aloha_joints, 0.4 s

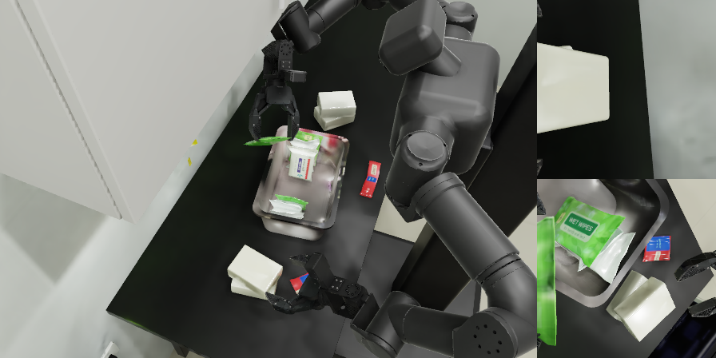R joints 93 -134 -83 -110 -30 4 53, 359 47 241, -24 63 -74, 73 62 29, 93. L joints 85 44 21 -128 36 -19 7, 225 353 117, 87 -15 -47, -17 -99 0, 108. Camera 59 803 1167, 23 -55 -80, -92 -39 1
[1.483, 0.771, 0.366, -2.239, 0.627, -0.325, 0.117, 1.00, 1.621, -2.346, -1.456, -1.919, -0.531, 0.064, 0.928, 0.86]

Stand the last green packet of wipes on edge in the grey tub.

[1.483, 0.771, 0.366, -2.239, 0.627, -0.325, 0.117, 1.00, 1.753, -2.185, -1.463, -2.216, -0.867, 0.263, 0.520, 0.62]
